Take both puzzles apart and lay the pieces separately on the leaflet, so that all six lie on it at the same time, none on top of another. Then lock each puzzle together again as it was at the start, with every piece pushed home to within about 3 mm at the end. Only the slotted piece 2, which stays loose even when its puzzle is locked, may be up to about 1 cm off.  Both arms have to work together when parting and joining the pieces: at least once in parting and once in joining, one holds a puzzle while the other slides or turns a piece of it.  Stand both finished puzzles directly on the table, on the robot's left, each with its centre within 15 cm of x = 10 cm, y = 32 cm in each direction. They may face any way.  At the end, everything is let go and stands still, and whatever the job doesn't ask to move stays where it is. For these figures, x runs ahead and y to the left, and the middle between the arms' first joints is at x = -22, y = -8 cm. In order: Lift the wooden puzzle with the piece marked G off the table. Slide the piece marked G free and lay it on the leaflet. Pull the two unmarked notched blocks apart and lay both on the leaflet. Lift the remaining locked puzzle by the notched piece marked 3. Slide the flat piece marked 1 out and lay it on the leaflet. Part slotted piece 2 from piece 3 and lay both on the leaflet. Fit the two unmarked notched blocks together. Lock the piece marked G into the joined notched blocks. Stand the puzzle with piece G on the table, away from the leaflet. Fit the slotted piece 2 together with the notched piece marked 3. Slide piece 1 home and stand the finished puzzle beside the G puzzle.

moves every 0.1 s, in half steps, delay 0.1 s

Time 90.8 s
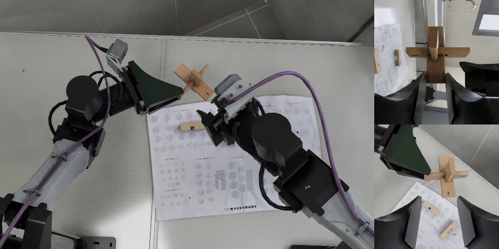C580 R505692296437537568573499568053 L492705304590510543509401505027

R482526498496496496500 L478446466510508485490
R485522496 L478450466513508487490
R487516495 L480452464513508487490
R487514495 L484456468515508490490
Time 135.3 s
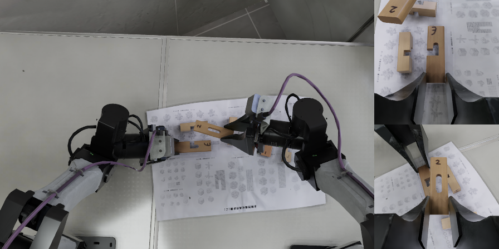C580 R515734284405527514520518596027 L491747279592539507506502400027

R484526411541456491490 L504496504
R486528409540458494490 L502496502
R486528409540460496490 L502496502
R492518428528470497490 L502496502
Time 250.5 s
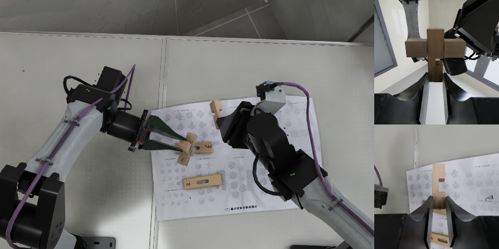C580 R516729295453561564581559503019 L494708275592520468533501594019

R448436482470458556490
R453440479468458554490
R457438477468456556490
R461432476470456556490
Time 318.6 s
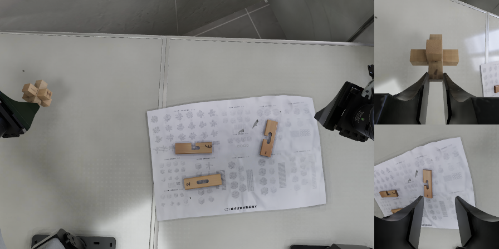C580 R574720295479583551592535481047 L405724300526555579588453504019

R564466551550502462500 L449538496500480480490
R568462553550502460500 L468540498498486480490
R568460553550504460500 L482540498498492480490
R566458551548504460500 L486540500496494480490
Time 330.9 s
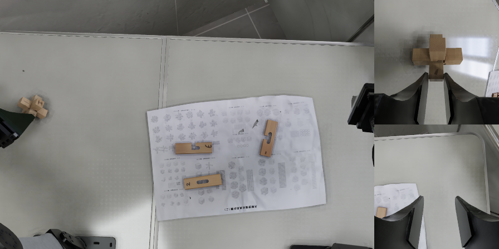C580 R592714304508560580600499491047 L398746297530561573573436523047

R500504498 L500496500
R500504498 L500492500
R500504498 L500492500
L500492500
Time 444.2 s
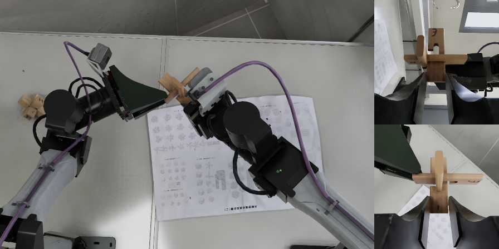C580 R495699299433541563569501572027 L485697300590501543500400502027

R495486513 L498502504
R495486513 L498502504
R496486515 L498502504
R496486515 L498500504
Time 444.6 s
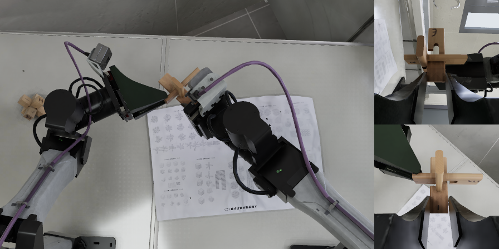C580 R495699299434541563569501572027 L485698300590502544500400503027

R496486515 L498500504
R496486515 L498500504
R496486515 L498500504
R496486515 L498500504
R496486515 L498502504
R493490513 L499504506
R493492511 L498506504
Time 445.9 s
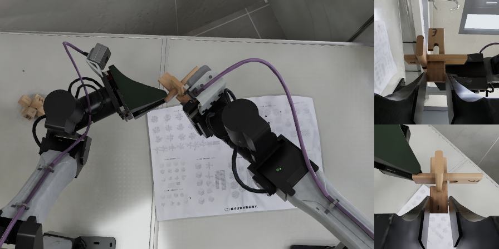C580 R495698300434542562569501572027 L485697301589501545500400503027

R495492507 L500504500
R495492507 L500506500
R494492505 L500506500
R494492505 L500504498
R496492504 L500504498
R496492504 L502506498
R496492504 L500504498
R494492505 L500506498
R494492505 L500504498
R496492504 L500506498
R497492506 L502506498
R499492506 L502504498
R501492510 L500506498
R506492513504502504490 L502504498
R508492515504504504490 L502504498
R510492517504504504490 L500506498
R512492519504504504490 L500506498
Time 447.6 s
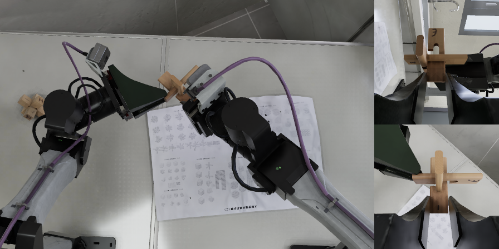C580 R495698300434542562569502573027 L485697301589501545500400503027

R512492521504506504490 L502506498
R512492521504506504490 L502506498
R512492519504506504490 L500506498
R508492513504504504490 L500506498
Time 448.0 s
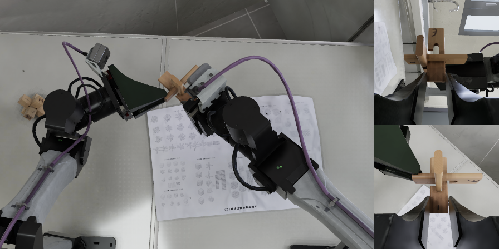C580 R495698300433542561568502573027 L485697301589501546500400503027

R503492510504504504490 L502506498
R499492506 L502504498
R496492504504502504490 L502504498
R494492501 L502504498
R494492503 L502504498
R496492504 L502506498
R496492504 L502504498
R496492504 L500504498
R496492504 L502504498
R496492504 L502506498
R496492504 L502504498
R496492504 L502504498
R496492504 L500504498
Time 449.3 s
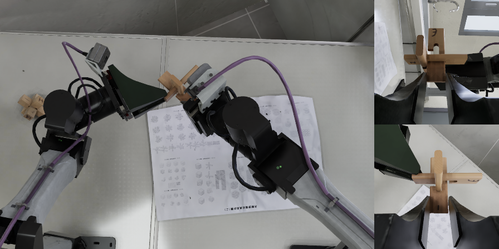C580 R495698300434542562569502572027 L485697301589501546500400503027

R496492502 L502506498
R496494502 L502506496
R498494502 L502506496
R498494500 L502508496
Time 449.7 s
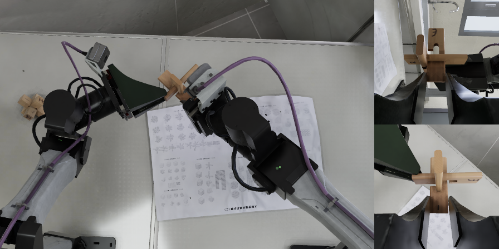C580 R495698300434541563569502572027 L485697301589501546500400502027

R498494500 L501508494
R498496500 L501508494
R498494500 L501508494
R498496500 L501508494
R498496500 L501508494
R498494500 L501508494
R498496500 L501508494
R498496500 L502506496
R498500502502498502490 L502506496
R498504502 L502506496
R496510504500498500490 L502506496
R497516506 L502506496
R497520508498498498490 L502506496
R499524506 L502506496
R501526506495500494490 L503506494
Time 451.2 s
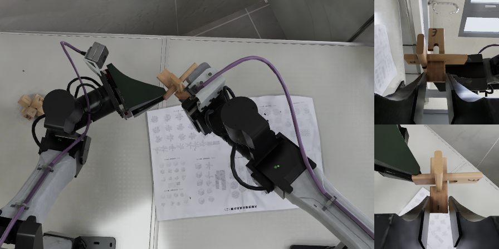C580 R494698301434540563570502572027 L484697302588501547500400503027

R502522504496500496490 L505504493
R504520504496500496490 L505502491
R504516502 L503502492
R506514501 L503500492
R506514501 L503500492
R506514501 L505500491
R506514501 L505500491
R506514501 L505500491
R504514500 L503500492
R502514498 L503502492
R502514498 L503500494
R502514498 L503500494
R502514498 L503500494
R504514498 L503500494
R502514498 L503500494
R502512498 L501500494
R502512498 L501498494
R502512498 L501498494
R504512498 L501498494
R504510498 L501498494
R504510498 L501498494
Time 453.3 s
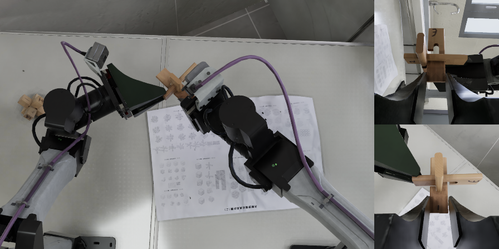C580 R494699302434541563570502572027 L484698302588502547500400503027

R504510498 L501498494
R504510498 L501498494
R504510498 L501498494
R504510498 L501498494
R506512497 L501498494
R508514497495500494490 L502498496
R509516495495500494490 L502498496
R511518493493500493490 L502498496
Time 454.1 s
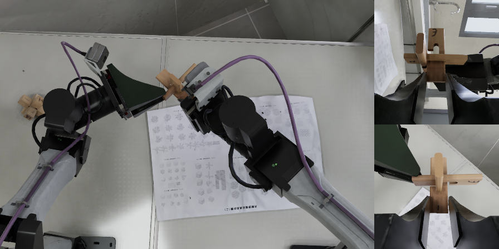C580 R494700301434541563569502572027 L484698302589502546500400504027

R511518495495500492490 L502496498
R511516495495500492490 L500496498
R512516497495500494490 L500494500
R512514497495502494490 L500492500
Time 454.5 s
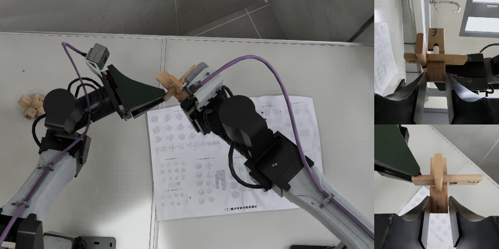C580 R494700301434542562569502572027 L484699301589502546500400504027

R512514499495502494490 L500492500
R512514499495502494490 L500492500
R512514499495502494490 L500492500
R512514499495502494490 L500492500
R512514499497502494490 L500492502
R512514497497502494490 L500492502
R512514497497502494490 L500492502
R512514497495502494490 L500492502
R512514497495502494490 L500492502
R512514497497502494490 L500492502
R512514497497502494490 L500492502
R512514497497502494490 L500492502
R512514497495502494490 L500492502
R512514497495502494490 L500492502
R510512497497502494490 L500492502
R510514497497502494490 L500494500
R510512497497502494490 L500494500
R510512497495502494490 L500494500
R510510497 L500494502
R510506497498502496490 L500494502
R510498497500502498490 L500494502
R508490495502500500490 L500494502
R508484495 L500494502
R508476495504500502490 L500494502
R508470495504500504490 L500494502
R506464495507500505490 L500494502
R506464495507500505490 L500494500
R506464495507500505490 L500494502
R506464495507500505490 L500496502
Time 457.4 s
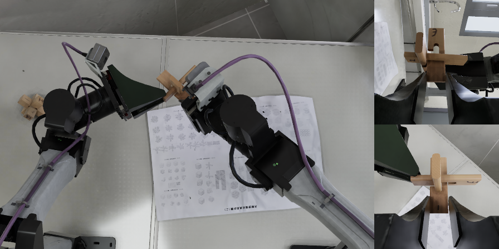C580 R494700301433542562569502573027 L484698301589502546500400504027

R506466495507500505490 L500496502
R506468495505500506490
R504474496504500504490
R502478498 L498506504
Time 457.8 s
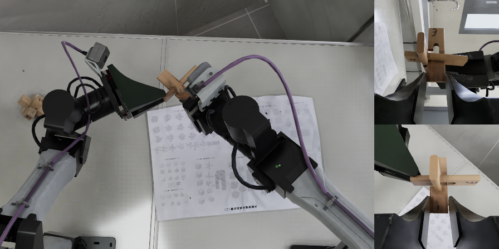C580 R494698301433540562569502573027 L484697301590500545500400501027

R502482498 L498506504496496500490
R502482498 L498506504496496500490
R502482498 L498506504496496500490
R502482498 L498506504496496500490
R502482498 L498506504496496500490
R502484498 L498506504
R502490498 L498506504496496500490
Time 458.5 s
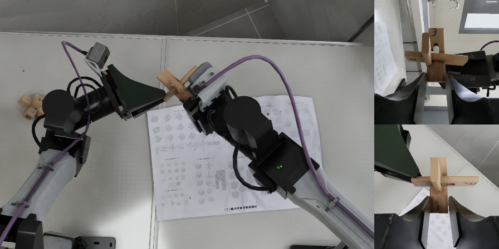C580 R495696301433539562569502573027 L484697301590500545500400501027

R502494500 L498506504
R500494500 L498506504
R500496500 L498506504
L498506502
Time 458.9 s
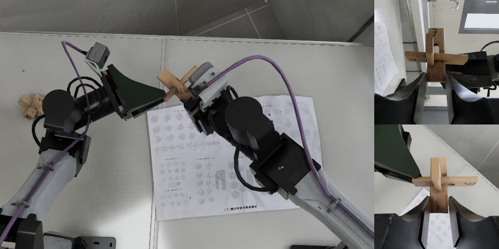C580 R495696301432539563569502573027 L484697301589500545500400501027

L500506502
L500506502
L500506502
L500506502
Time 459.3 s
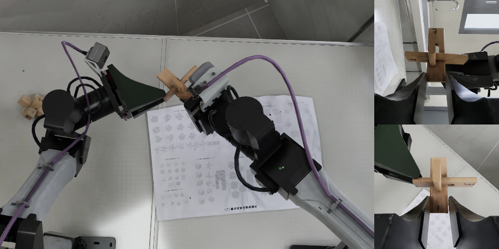C580 R495695301432539563569502573027 L484697301589501545500400501027

L500506502
L498504502
L500504502
hold
hold
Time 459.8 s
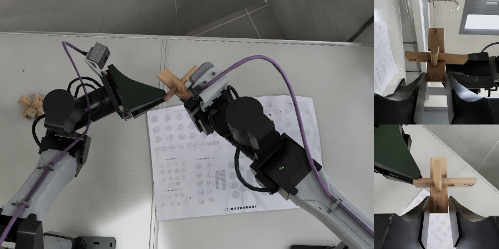C580 R495695301433539563569502572027 L484698301589501545500400503027

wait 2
R500500498
hold
R500496498500500502490
R500494498
R502494500
R504494504
R511494509502502502490
R515494512500504502490
R520494518500506502490
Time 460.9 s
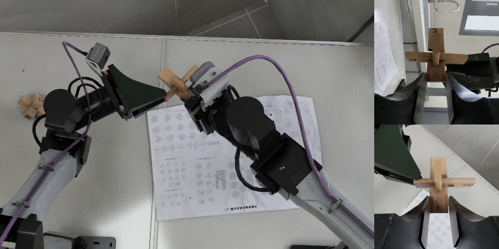C580 R495695301433538563569502572027 L485698301589501546500400503027

R525496521500508502490
R518496518
R520496518502506500490
R513496511
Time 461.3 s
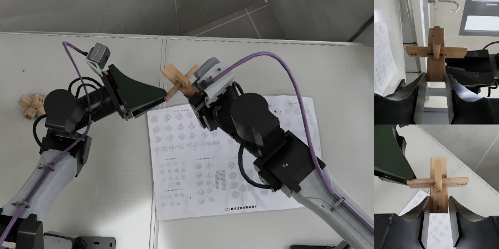C580 R497695303434538564570502571027 L485698301589501546500400503027

R509496507502504500490
R504496504502502500490
R500496500
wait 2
R502496502502502500490
R502496502
R502496502
R502496502
R502496502
R502496502
R502496502
R502496502
R502496502
R502496502
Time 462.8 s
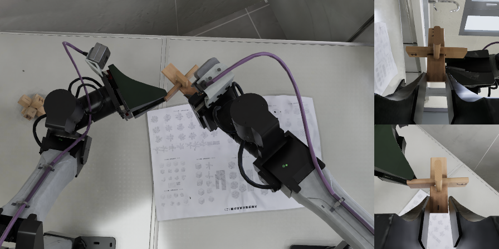C580 R497695303434538565571502571027 L485698301589501546500400503027

R502496502
R502498502
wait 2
R502498502500500500521
R502498502500500500521
R500498500500500500519
R494506497 L500496502
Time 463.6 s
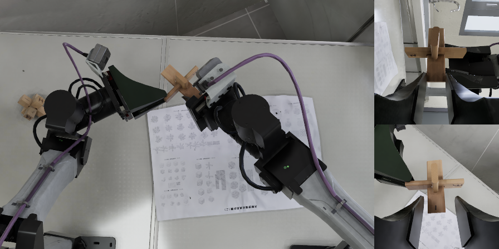C580 R498692303436536567573501569047 L485698301589502546500400503027

R489514495496494500500 L500494502
R489518495494492501500 L500494502
R489518493494492501500 L500494502
R492516487494492499500 L500494502
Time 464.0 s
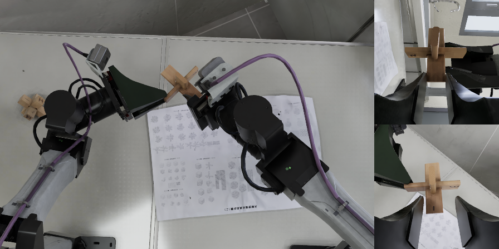C580 R498692303436536568573500568047 L485698301589502546500400503027

R498514482494492499500 L500494502
R513508470494492499500 L500494502
R528510459492492497500 L500494502
R551524456487498493500 L500494502
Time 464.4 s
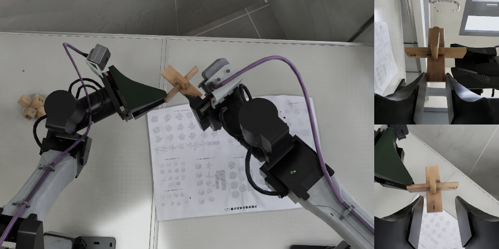C580 R500685302435530570573500568047 L485698301589502546500400503027

R572548460483502490500 L500494502
R584578481476510485500 L500496502
R586594494474514483500 L498496502
R579600501472514483500 L498496502
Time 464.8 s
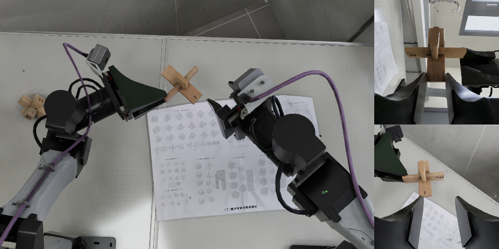C580 R513682299440529575578500562047 L485698301589502546500400503027

R579602503470516483500 L496498502506498503490
R579598503472516485500 L492500503509496507490
R581594503472518487500 L490502503513494509490
R558588496473512489500 L490498503511494507490
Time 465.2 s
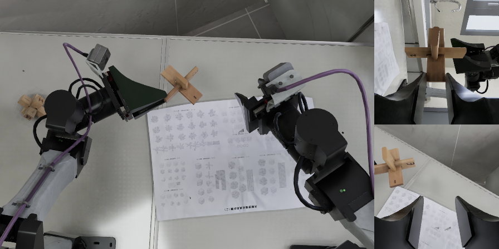C580 R527687303452534581586499551047 L485699301589503546502400501027

R558586494473512491500 L484498504515492510490
R562588493473512491500 L479502506520488514490
R578594495471516491500 L473506509522484518490
R560586493473512493500 L477508509518486516490
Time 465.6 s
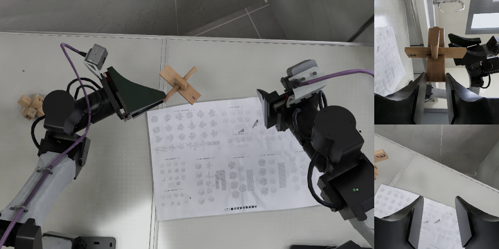C580 R539690305462537585591499541047 L483699301588503548507401493027

R557586490471512495500 L475516507516484518490
R561588489471512495500 L473522507516484520490
R575592490469516495500 L469524508519482522490
R557588488471512495500 L472522505516486518490
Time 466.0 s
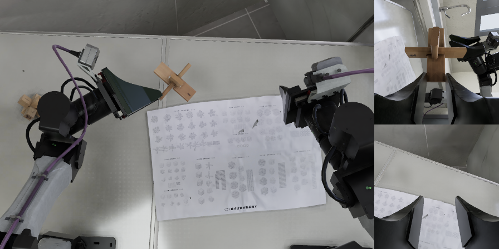C580 R551694307473540587595499530047 L481699302585505553516403483027

R552586482472510497500 L472524503514486521490
R558588481470512497500 L470526503517486522490
R574590482470516499500 L468526504519484526490
R554584482472512499500 L472524503514486521490
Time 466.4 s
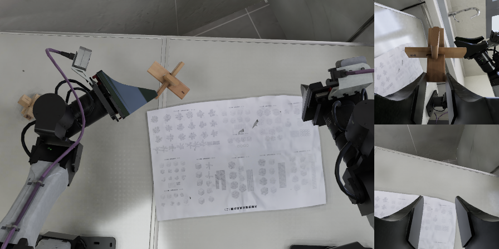C580 R563697308484544589598498518047 L478700303581507558526407475027

R550588478470510501500 L472526503515486523490
R554588476470512501500 L470528503515486525490
R570592476468516502500 L466530504515486527490
R552586476470510503500 L470524501513488523490
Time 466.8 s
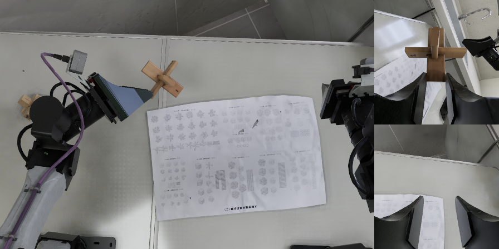C580 R575701308496547588600498506047 L475702303578510562537412469027

R549584474470510503500 L468528502513488525490
R551588472470512505500 L466530500515486528490
R555590472470512505500 L464530500515486528490
R549590472470510505500 L458532501518486536490
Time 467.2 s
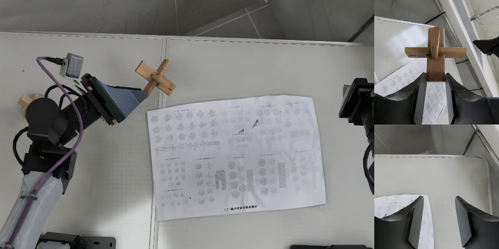C580 R587703307506549587600498494047 L472704304573513567548420463027

R537586474471506507500 L452534503521484542490
R515582476473500507500 L448538502523484548490
R498580478473496509500 L446540500524484550490
R482580480473492509500 L443542498522486552490
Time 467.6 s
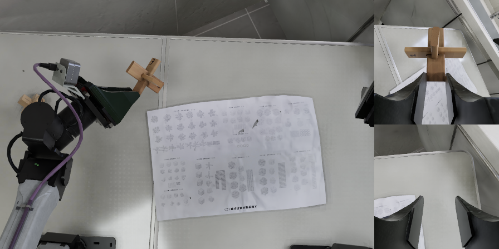C580 R594704306513550586599497487047 L466706304566518573564437457027

R480578480473490509500 L441544498520486554490
R480578480473490509500 L441542498518488556490
R482578480473492509500 L439542497516490557490
R480576482473490509500 L439542495515490559490
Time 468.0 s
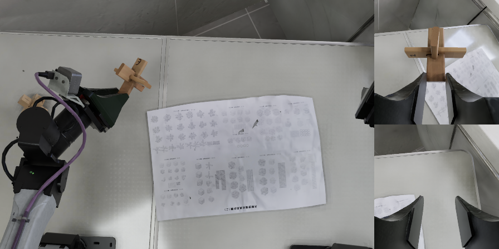C580 R594705306513550585599497487047 L459709304557525578579460455027

R480576482473490509500 L439540493515492559490
R480576482475490509500 L439536491513494559490
R480576482475490509500 L439536491513494559490
R480576482475490509500 L439536491511494559490
